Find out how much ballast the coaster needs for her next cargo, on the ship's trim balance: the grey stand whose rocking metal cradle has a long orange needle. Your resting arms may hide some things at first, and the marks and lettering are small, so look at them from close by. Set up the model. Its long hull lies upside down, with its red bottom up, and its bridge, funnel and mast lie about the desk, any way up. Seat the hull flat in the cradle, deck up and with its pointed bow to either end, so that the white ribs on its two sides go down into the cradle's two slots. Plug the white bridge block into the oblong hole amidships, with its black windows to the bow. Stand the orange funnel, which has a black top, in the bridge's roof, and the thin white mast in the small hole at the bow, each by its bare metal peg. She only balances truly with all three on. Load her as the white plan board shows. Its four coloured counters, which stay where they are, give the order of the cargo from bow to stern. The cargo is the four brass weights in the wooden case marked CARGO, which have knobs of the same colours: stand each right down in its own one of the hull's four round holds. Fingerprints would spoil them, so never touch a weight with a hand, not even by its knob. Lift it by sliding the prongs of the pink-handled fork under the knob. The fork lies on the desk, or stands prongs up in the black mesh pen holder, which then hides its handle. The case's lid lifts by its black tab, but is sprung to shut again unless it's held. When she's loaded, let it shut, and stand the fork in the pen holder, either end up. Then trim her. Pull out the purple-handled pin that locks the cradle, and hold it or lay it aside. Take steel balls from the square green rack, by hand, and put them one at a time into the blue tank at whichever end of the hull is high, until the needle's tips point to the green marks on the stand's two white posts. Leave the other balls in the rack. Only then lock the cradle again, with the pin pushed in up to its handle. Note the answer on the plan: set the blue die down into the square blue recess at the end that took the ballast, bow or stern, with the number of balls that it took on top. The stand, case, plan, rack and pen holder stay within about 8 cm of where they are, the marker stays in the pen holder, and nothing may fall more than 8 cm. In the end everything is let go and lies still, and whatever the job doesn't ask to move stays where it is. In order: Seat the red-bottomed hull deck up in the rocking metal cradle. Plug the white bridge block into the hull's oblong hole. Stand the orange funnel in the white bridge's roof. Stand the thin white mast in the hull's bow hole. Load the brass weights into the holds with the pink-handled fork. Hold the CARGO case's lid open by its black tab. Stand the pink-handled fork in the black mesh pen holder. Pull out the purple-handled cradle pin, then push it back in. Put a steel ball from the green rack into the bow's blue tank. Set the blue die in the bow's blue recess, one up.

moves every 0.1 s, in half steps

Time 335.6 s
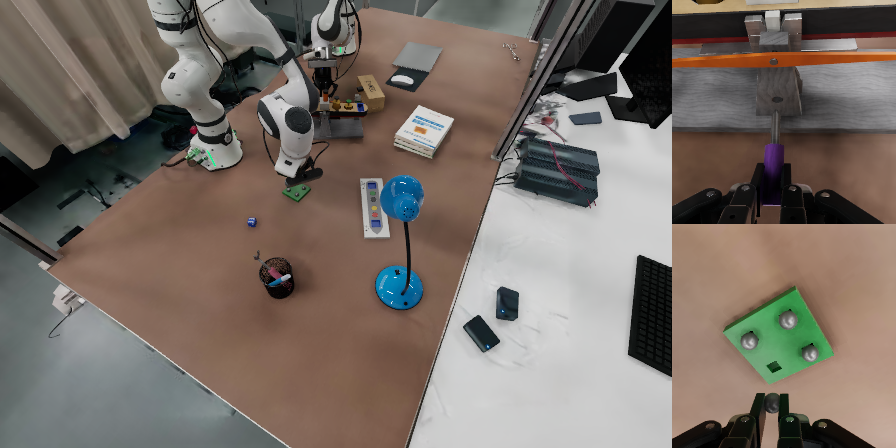C554 R460698451483591537409500458015e408548477 L486702564502577436400499495016e531570666

hold
hold
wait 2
R504500500
hold
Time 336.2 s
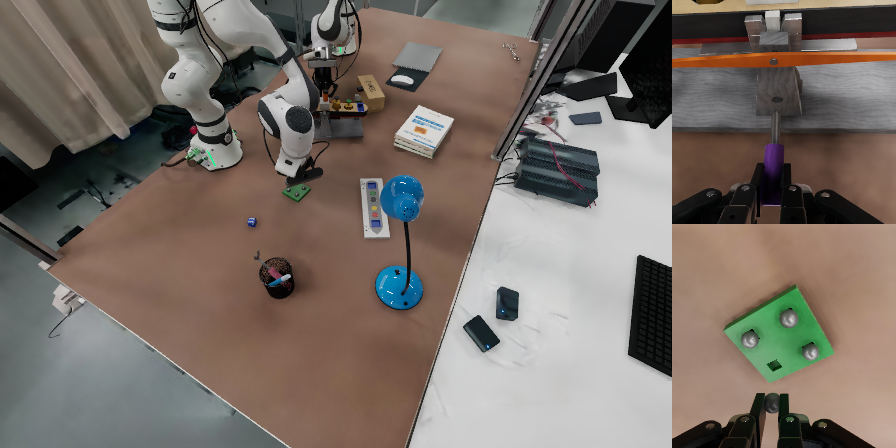C554 R460697451483591537409500458015e408548477 L486702564502577436400499495016e531570666

hold
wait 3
R499486506
R498472515500498500490
R496442535498490499490
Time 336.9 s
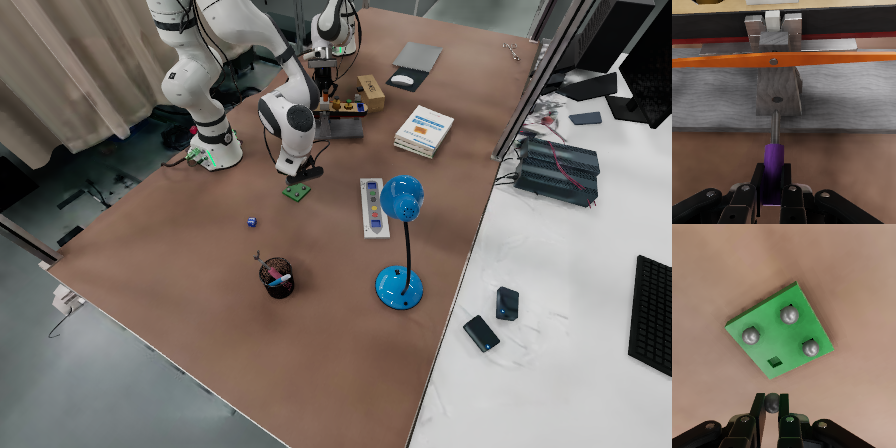C554 R460696452482591537410499457015e406548478 L486702564502577436400499495016e531570666

R494416552498486496490
R490388580495474492490
R482372604494466490490
R476368626494454487490
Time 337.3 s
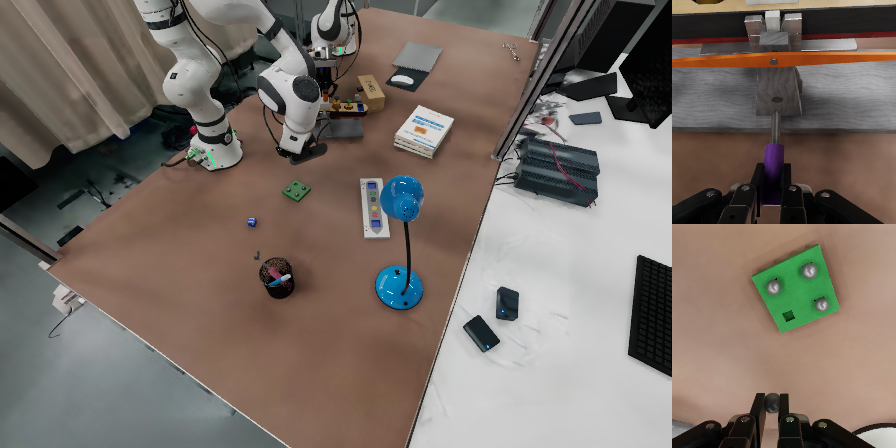C554 R460681461477591533416499445015e392545482 L486702564502577436400499495016e531570666

R472372637494446487490
R467386646493436489490
R465402649492430490490
R463424655494422494490
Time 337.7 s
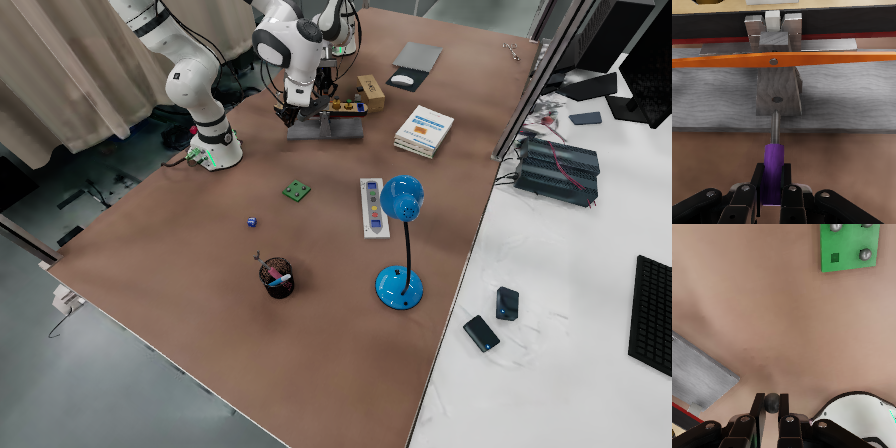C554 R457662483471593523438500422015e371545487 L486702564502577436400499495016e531570666

R464442658495418497490
R467468657500414500490
R471488658502414504490
R477512647508424507490
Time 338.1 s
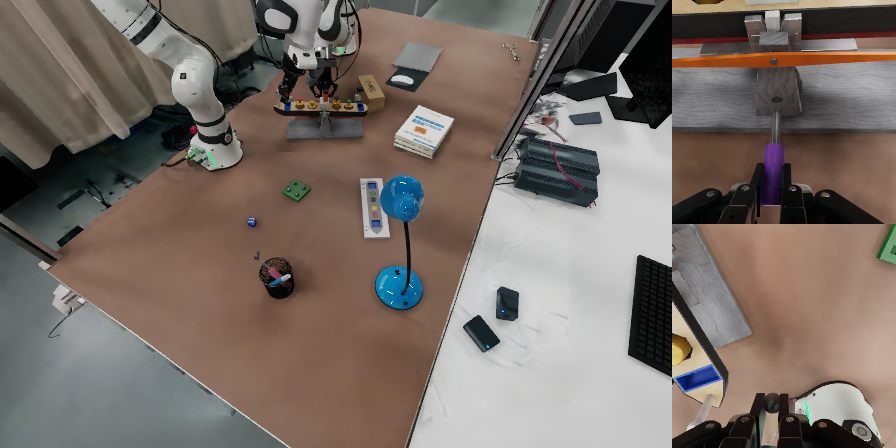C554 R451656506465594506474496403015e365546487 L486702564502577436400499496016e531570666

R483528639510436511490
R489542617509450512490
R495552602510462511490
R504560575511476509490
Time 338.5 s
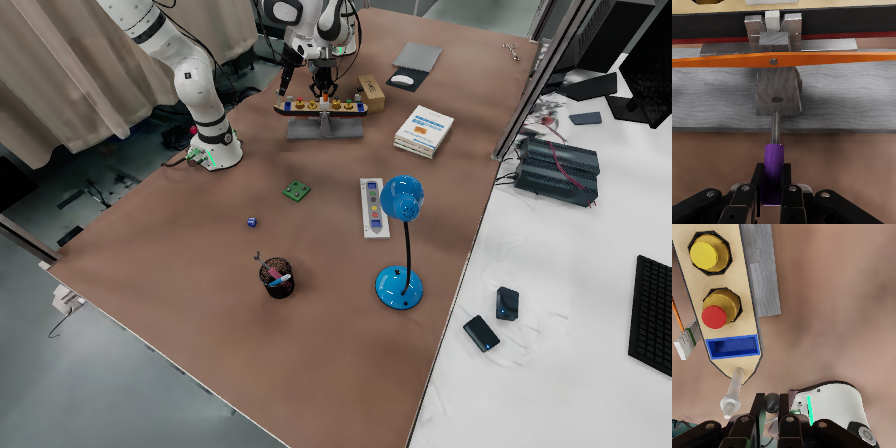C554 R447660521461592496499495400015e372545488 L486702564502577436400499496016e531570666

R510566557510484506490
R512560538510490503490
R513552529511494502490
R512538526510496499490
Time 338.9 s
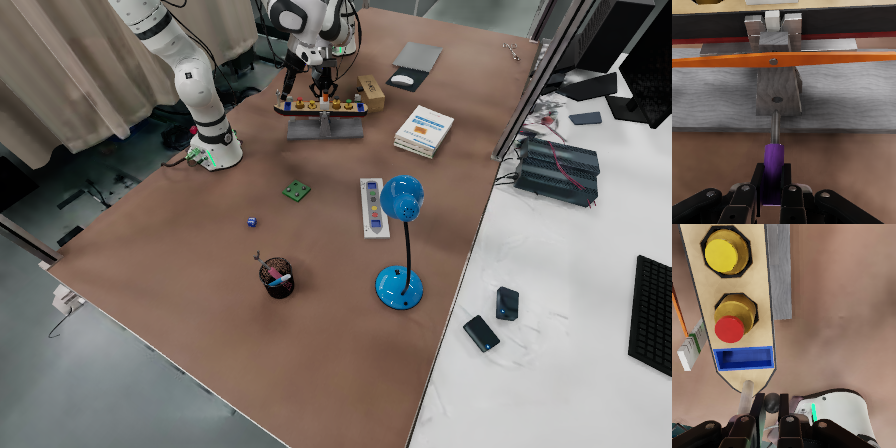C554 R447666524458591495503496400015e379544490 L486702564502577436400500496016e531570666

R509526524510496499490
R507518523510496499490
R507514523510496499490
R507514523511496497490
R507514523511496497490
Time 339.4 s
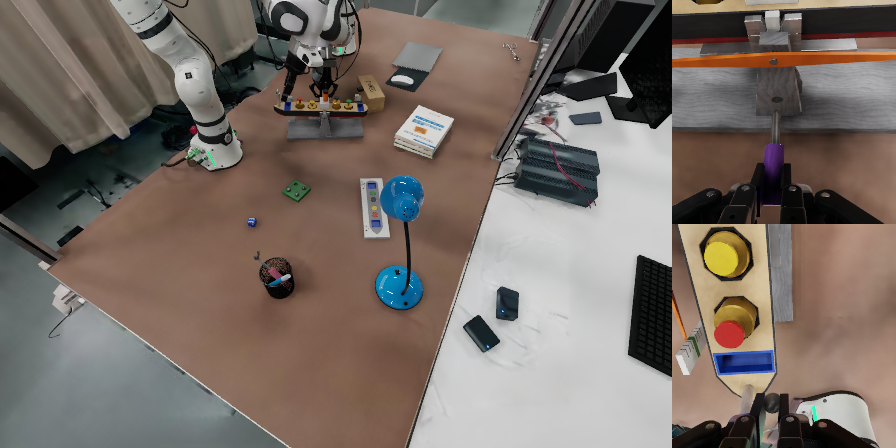C554 R448667525458591495503496400015e380544490 L486702564502577436400500496016e531570666

R507514523511498497490
R508514521510498499490
R507514520510498499490
R507514520508498498490
R507514520508498498490
R507514520508498498490
R507514520508498498490
R507514520508498498490
R506514517508498498490
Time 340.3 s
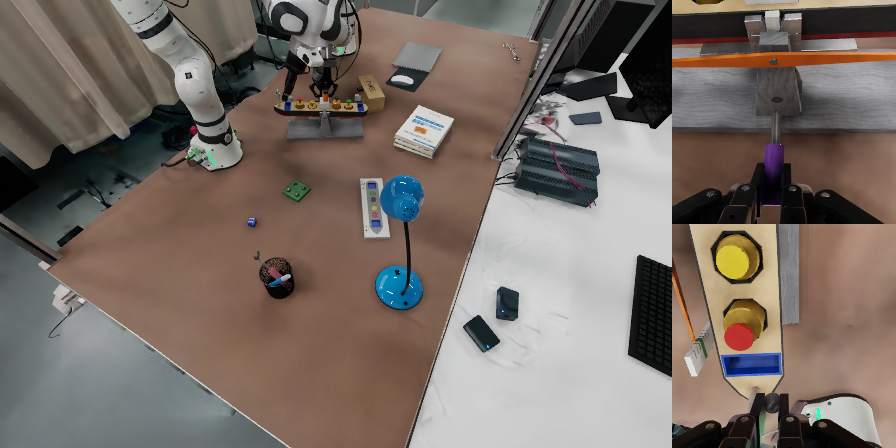C554 R448668527459591497503498400015e380544491 L486702564502577436400500496016e531570666

R504512509507498500490
R502508501
R501506498
R501504498
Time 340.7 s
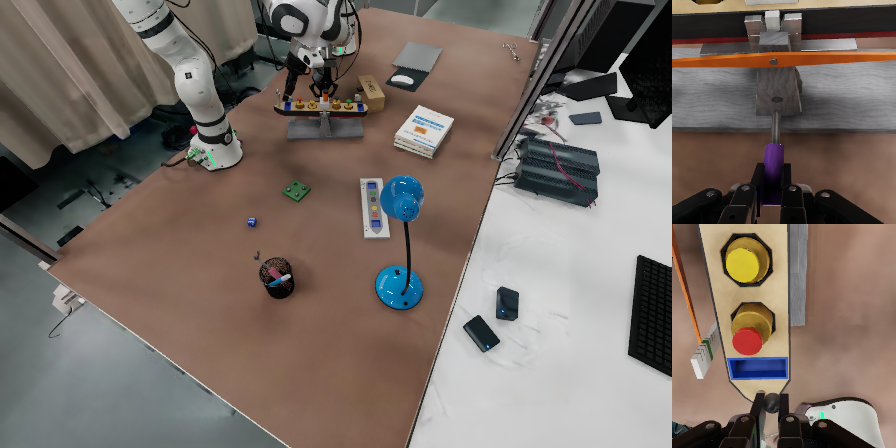C554 R448669528459591498504500400015e381544491 L486702564502577436400500496016e531570666

hold
hold
R501514498
R500524500
R497534501
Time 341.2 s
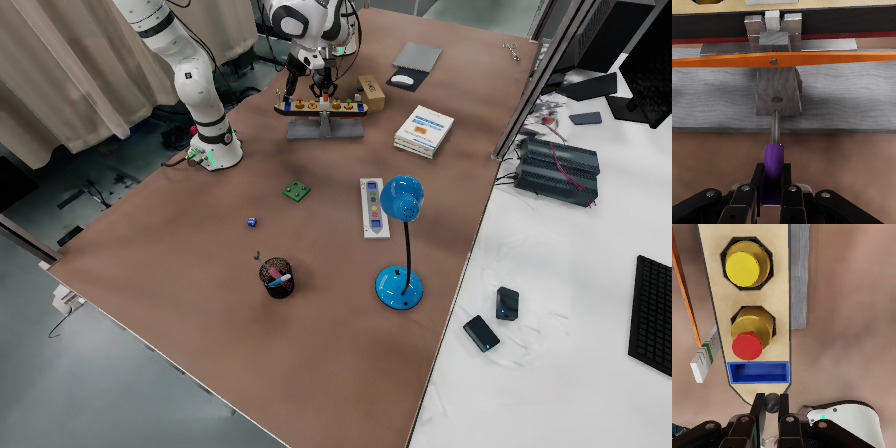C554 R449670528459591499504500400015e382544491 L486702564502577436400500496016e531570666

R496538502
R496536502
R498532503
R499522502
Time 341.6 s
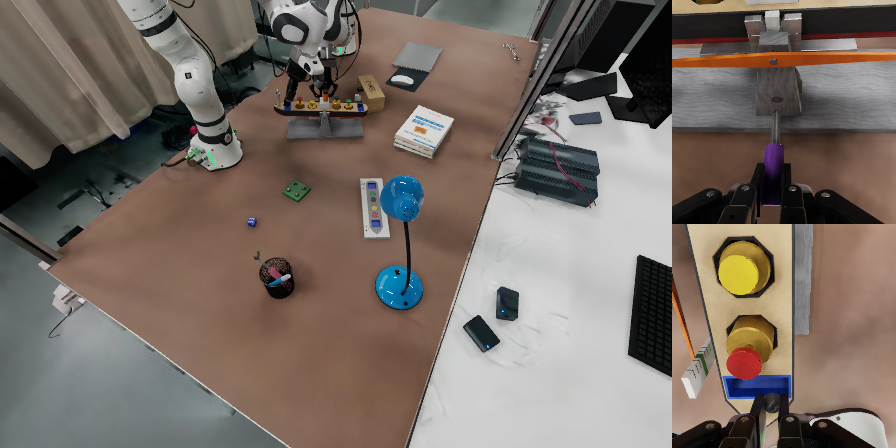C554 R448675528459591499504500400015e385544492 L486702564502577436400500496016e531570666

R499512502
R500504500
hold
R500500500500500500514
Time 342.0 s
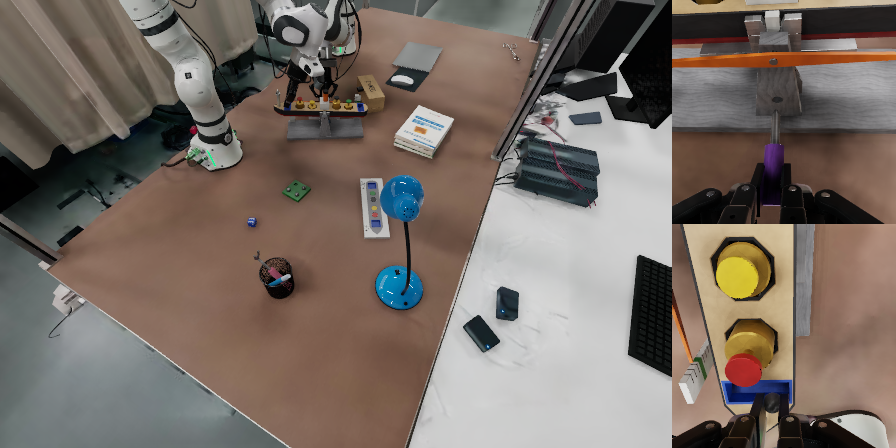C554 R448676528459591499504500400015e386544493 L486702564502577436400500496016e531570666

R500500500500500500512
R500500500500500500512
hold
hold
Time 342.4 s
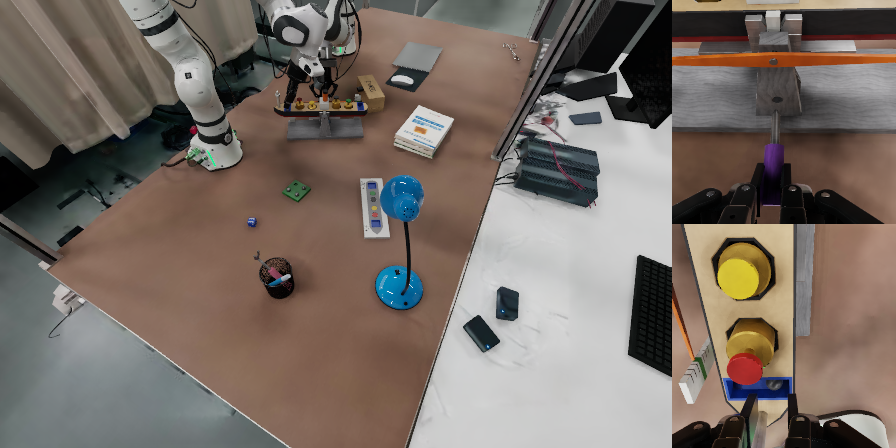C554 R448676528459591499504500400027e386544493 L486702564502577436400500496016e531570666

hold
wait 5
R500484500
R500468500
R500446500
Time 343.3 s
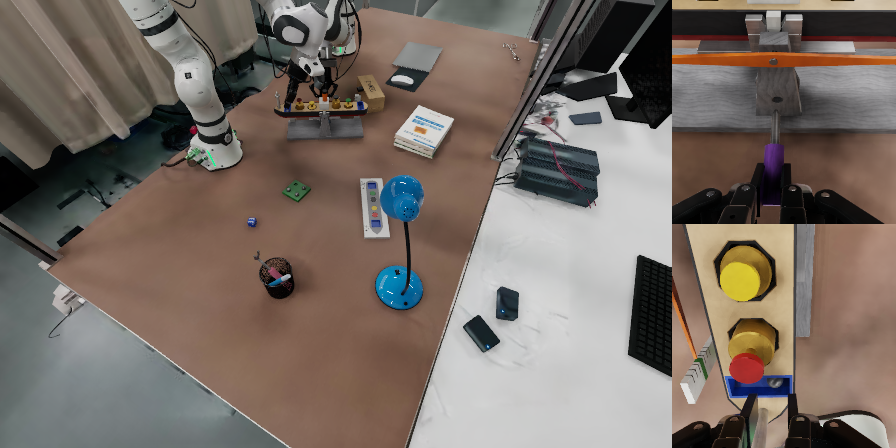C554 R449676528459591499504500400027e385544493 L486702564502577436400500496016e531570666

R497424498
R495418497
R493420496
R491434495
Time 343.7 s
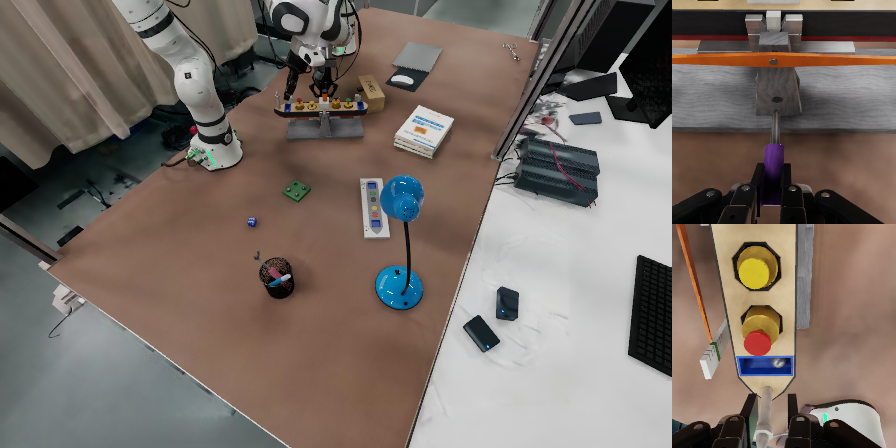C554 R450668529460591499504501400027e381544491 L486702564502577436400500496016e531570666

R491448495
R490464494
R490476494
R490482494
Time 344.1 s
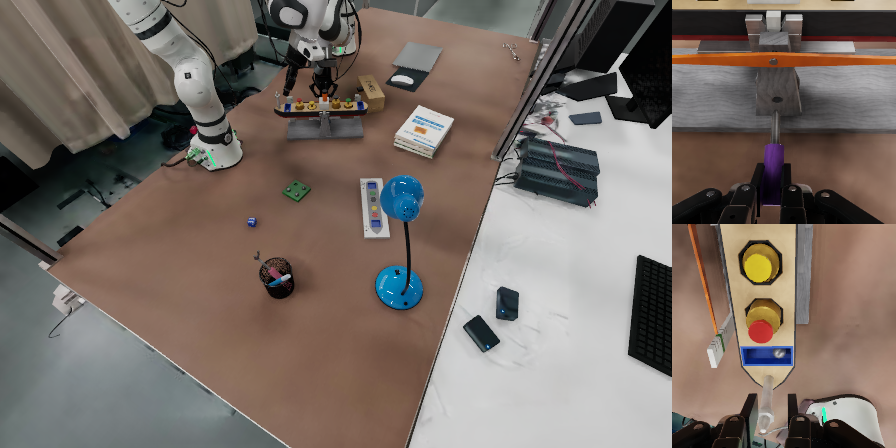C554 R450664529460592500505501400027e378544491 L486702564502577436400500496016e531570666

R491484495
R491484495
R491484495
R491484495
R491484495
R493486496
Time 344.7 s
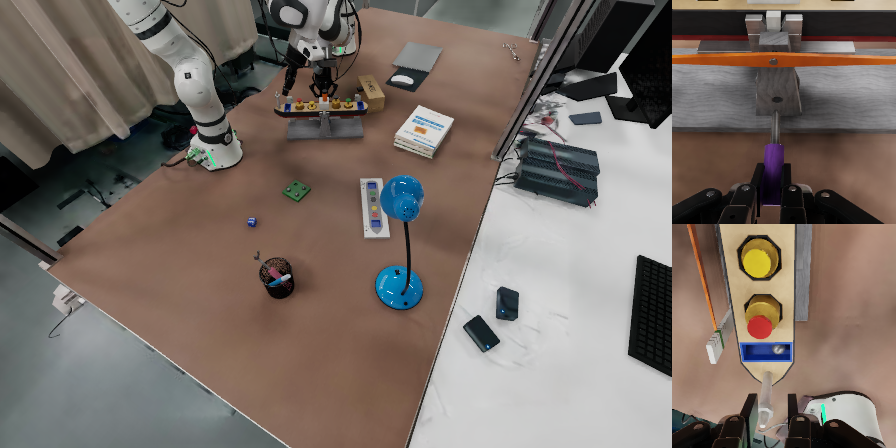C554 R449663529459591499505501400027e378544491 L486702564502577436400500496016e531570666

R498488496
R498494496
R499496497
hold
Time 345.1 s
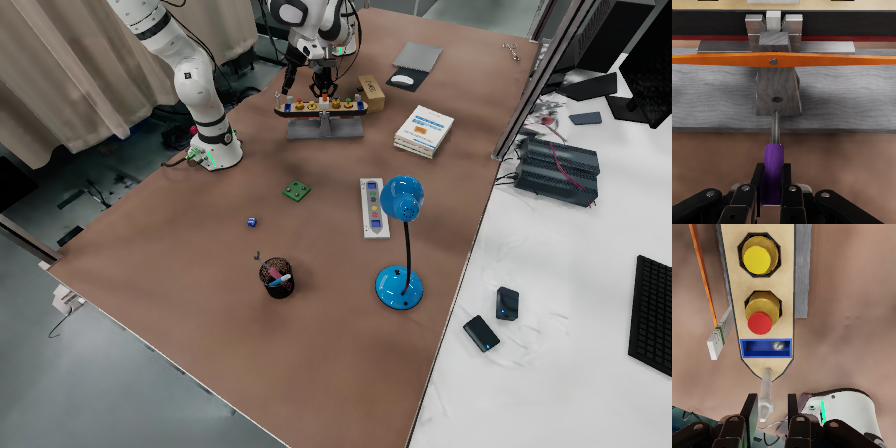C554 R448662529459591499505501400027e377544490 L486702564502577436400500496016e531570666

hold
hold
hold
hold
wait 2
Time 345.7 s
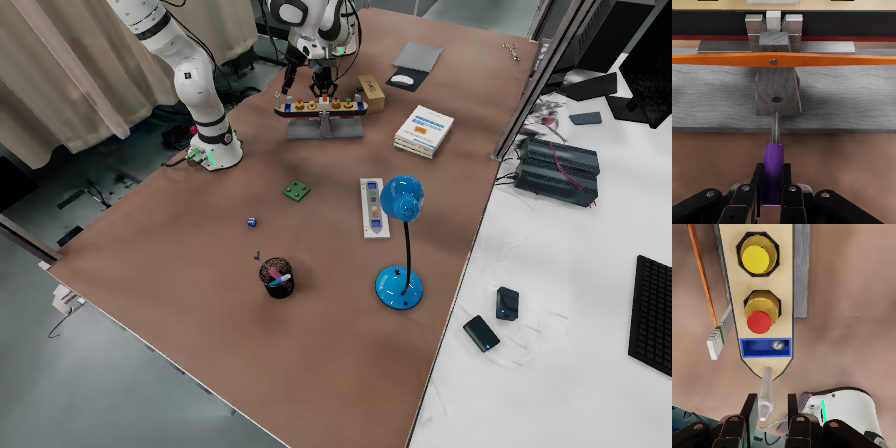C554 R448661529459591499504501400027e377544490 L486702564502577436400500496016e531570666

hold
hold
L499500497
L500500493503502499490
L500500493
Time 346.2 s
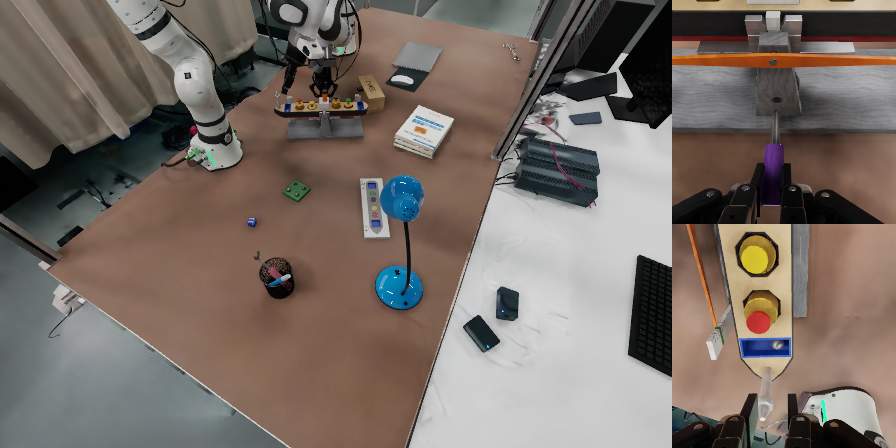C554 R448661528459591499503501400027e377544490 L486701564503577436400500496016e531570666

L500502496
L499504497
L500504500
L500504500
L500504500
L500504500
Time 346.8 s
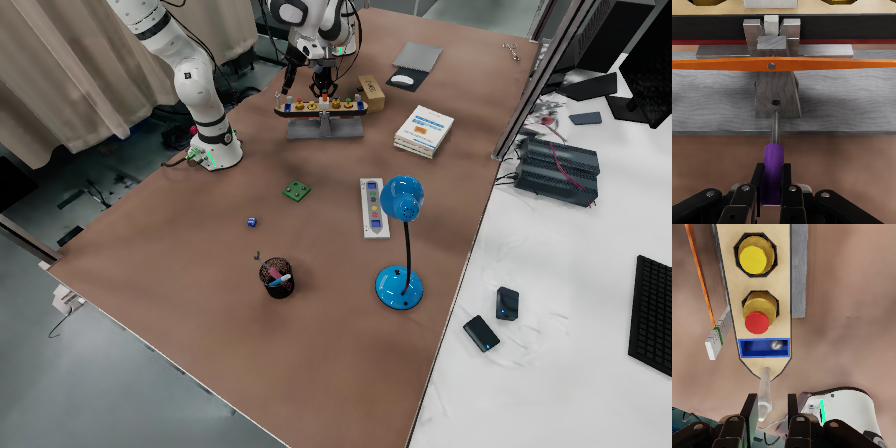C554 R448661528459591499504500400027e377544490 L486701563502577436400500496016e532570666

L500504500
L501504498
L499504497
hold
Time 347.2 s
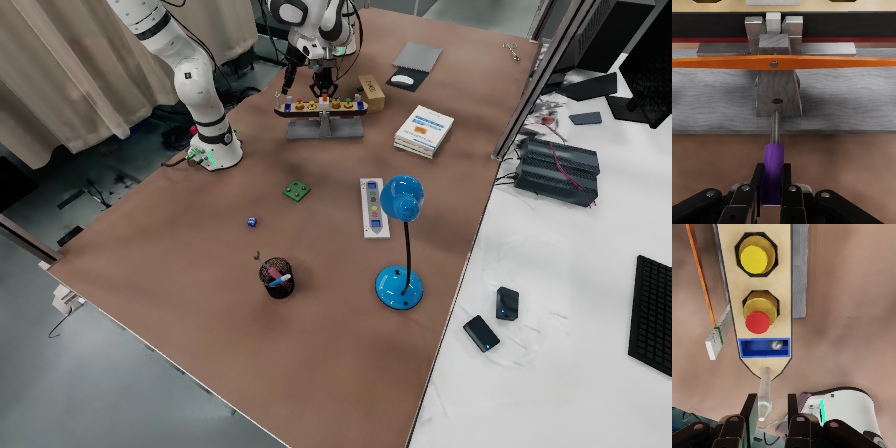C554 R448661528459591499504500400027e377544490 L486701563502577436400500496016e532570666

hold
hold
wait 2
L499498495504500500490
L499498490509498501490
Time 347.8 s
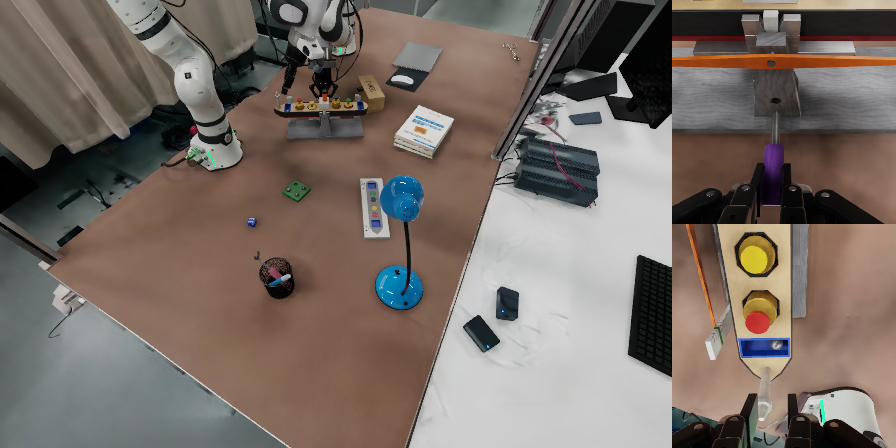C554 R448661528459591499504500400027e377544490 L486702563502578437400500496016e532570665

L500496488509498501490
L503496488507498500490
L502498492
L500500496504500500490
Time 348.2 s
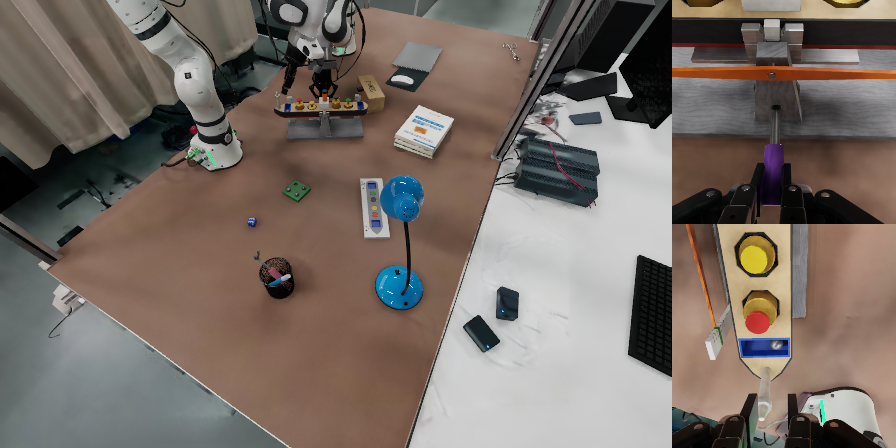C554 R448661528459591499504500400027e377544490 L486701561503580441400500495016e531570665

L501500498
hold
hold
hold
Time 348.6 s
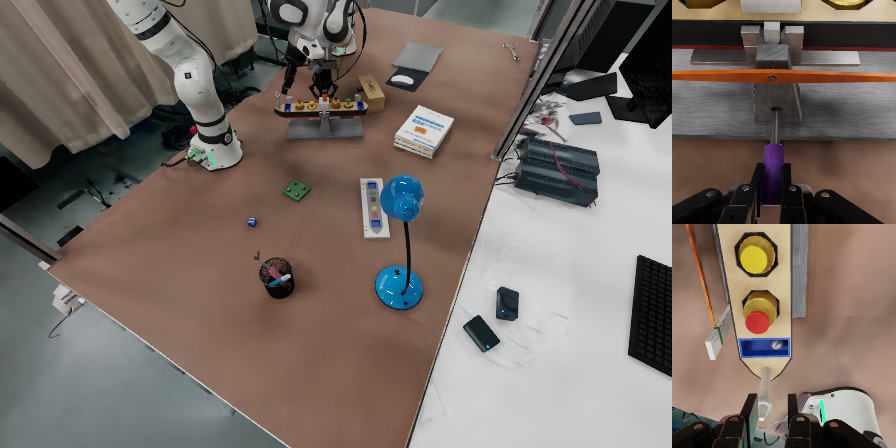C554 R448661528459591499504500400027e377544490 L486701561502581442400499495016e530571664

hold
L499502497
L500500493
L500500488
L501500487
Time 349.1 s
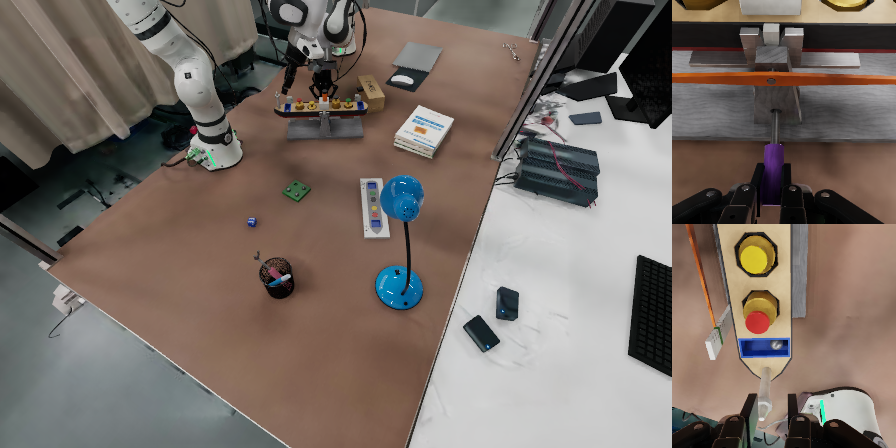C554 R448661528459591499504500400027e377544490 L486701560502581442400499495016e530571664

L502502485
L502502485
L500502488
L500500493
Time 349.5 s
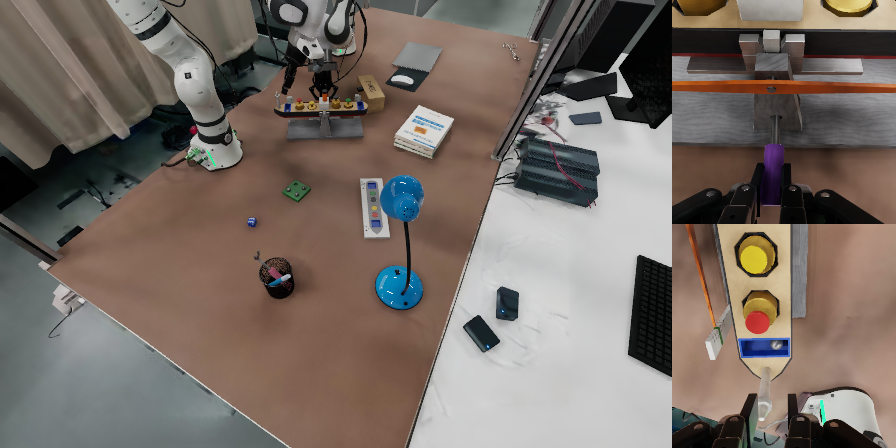C554 R448661528459591499504500400027e377544490 L486701559502581442400499495016e531572663

L500500496
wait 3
L501498491
L500498484
L501500479
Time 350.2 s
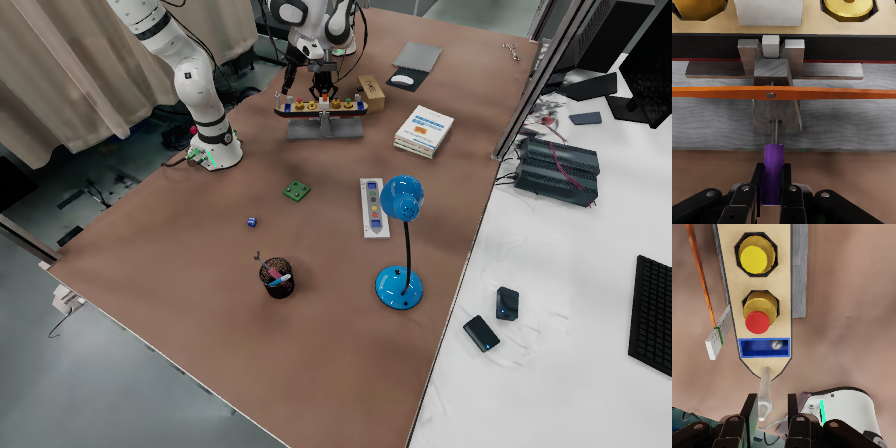C554 R448661528459591499504500400027e377544490 L486701557502581442400499495016e531572663

L501500475
L502500473
L500500472
L500500472
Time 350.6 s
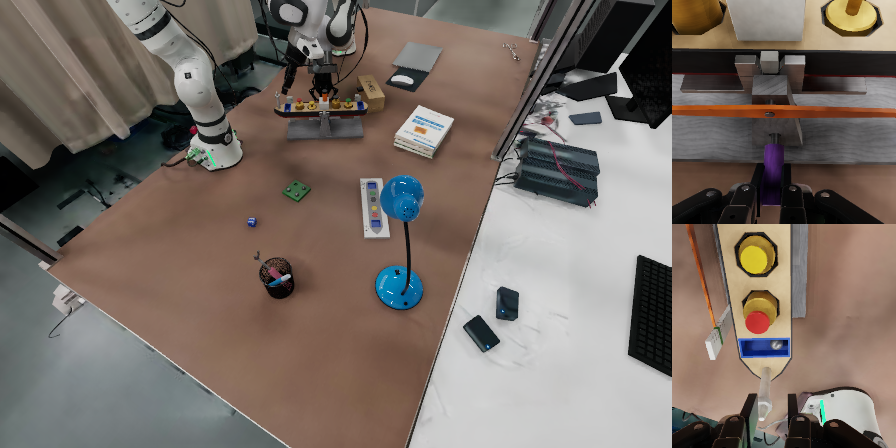C554 R448661528459591499504500400027e377544490 L486701554502581442400499495016e531574661

L502500473
L501500479
L501500487
L500500493
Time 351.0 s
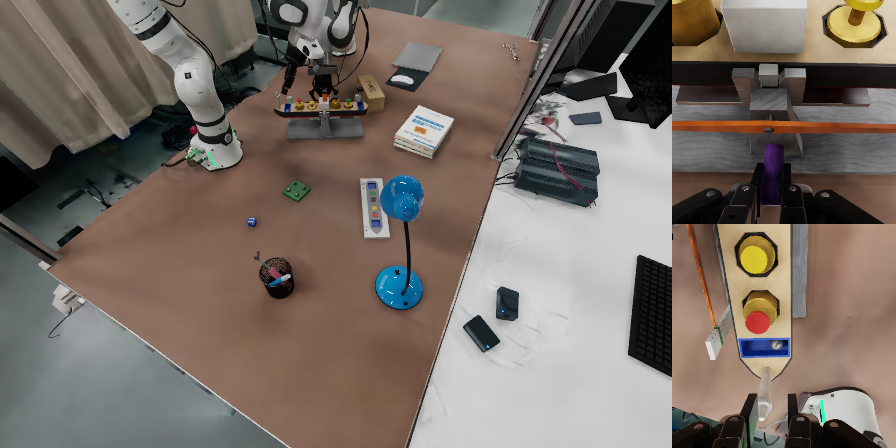C554 R448661528459591499504500400027e377544490 L486702552502581442400499495016e531575660

L501498494
L501498494
L501498494
L501498494
L501498494
L501498494
L501498494
L501498494
L501498494
L501498494
L500498496
L500500500
L500500500500500500520
L500500500500500500520
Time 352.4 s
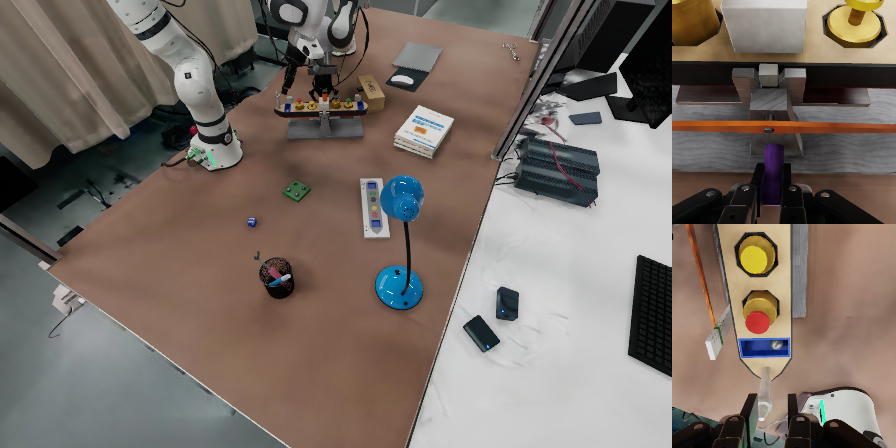C554 R448661528459591499504500400027e377544490 L486702552502581442400499495016e531575660

L500500500500500500520
L499502506500500500511
L497506512
L497506512
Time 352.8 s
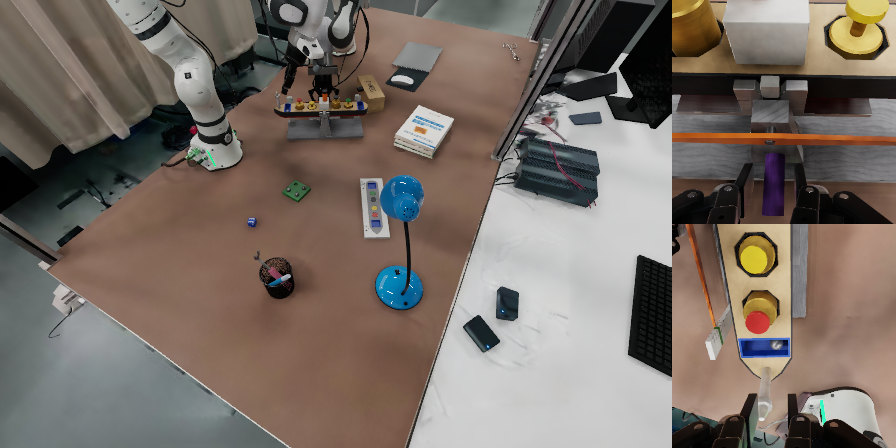C554 R448661528459591499504500400027e377544490 L487701550502581441400499495036e531576660

L497504512
L500502512
L500502512
L500502512
L500502512
L500502512
L500502512
L500502512
L500502512
L498502511
L499500509
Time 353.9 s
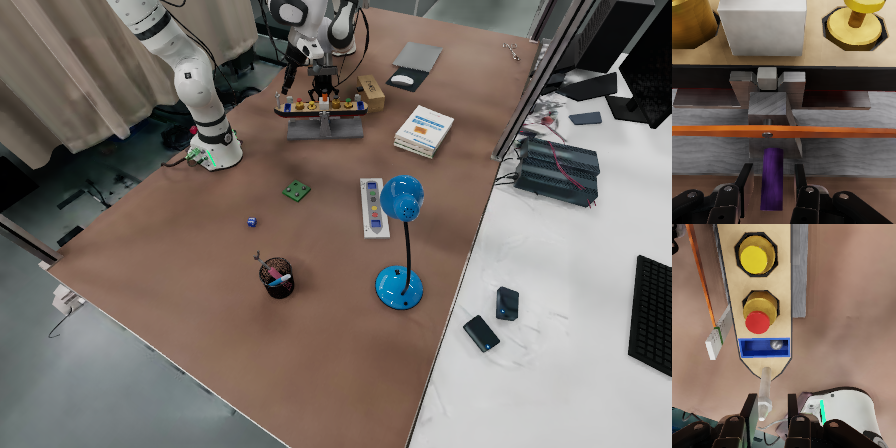C554 R448661528459591499504500400027e377544490 L486702551502581442400499496036e531576660

L501498505
L502496504
L501496503
L501496503
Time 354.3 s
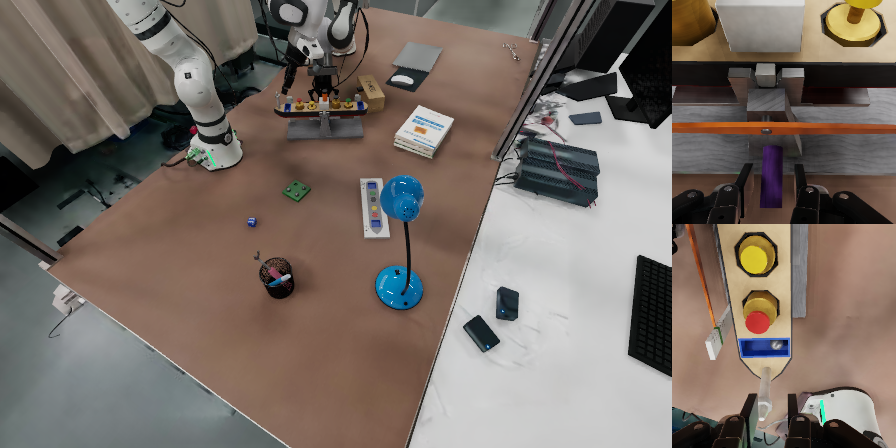C554 R448661528459591499504500400027e377544490 L486702551502581442400499496036e531576660

L501496503
L501496503
L502494501
L502494501
L502494501
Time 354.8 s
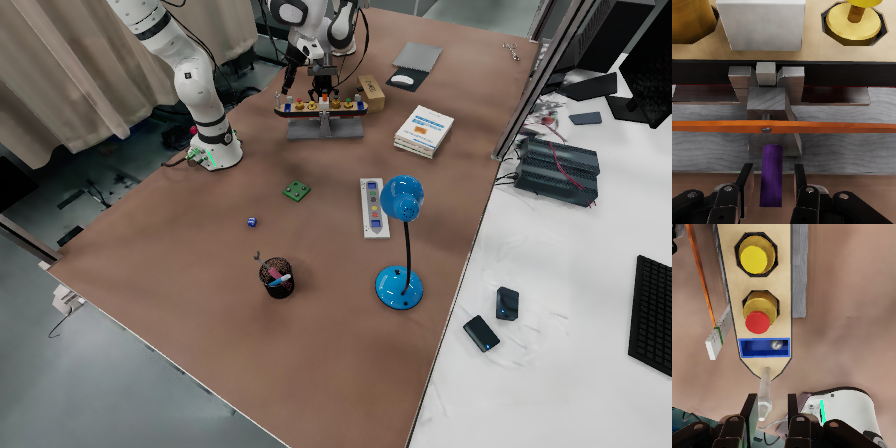C554 R448661528459591499504500400027e377544490 L486702552502581442400499496036e531576660

L502494501
R499490483500500500521 L503480511
R499478467499500502521 L501466522
R498464429500502504518 L500444535
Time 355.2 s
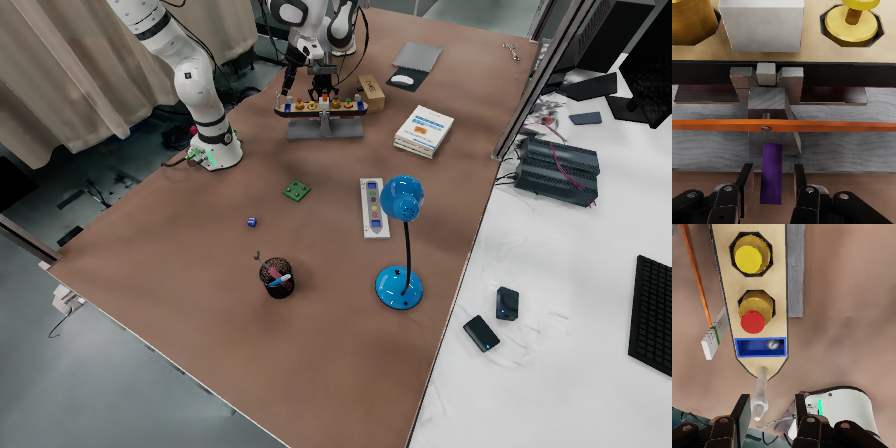C554 R448661526458591498503499400044e377544490 L486701552502581442400499496036e531574661

R499450397500502507509 L500426547
R500446360504504509500 L504422551
R501448338507504511500 L507428551
R500460325506504513500 L508444545
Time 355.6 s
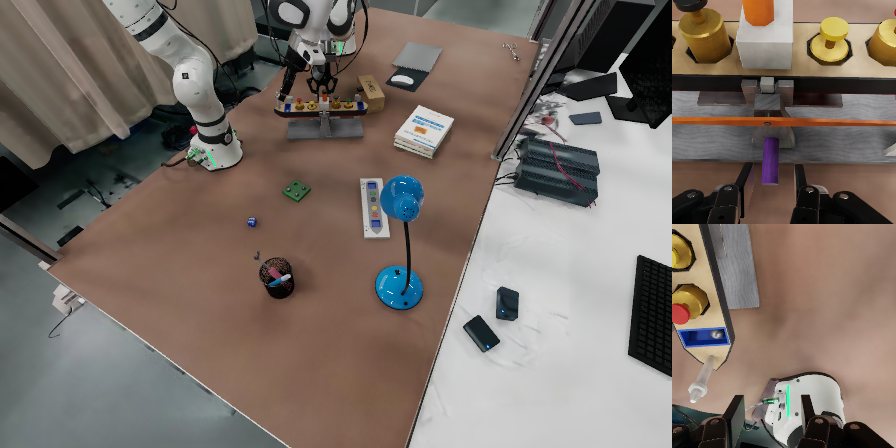C554 R449655506454589499500498400049e374545488 L485691557501580441400498496036e529567668

R500470321508502514500 L508458537
R499484322507502516500 L508476526
R501494323506502517500 L506486517
R501508326506502517500 L504494512
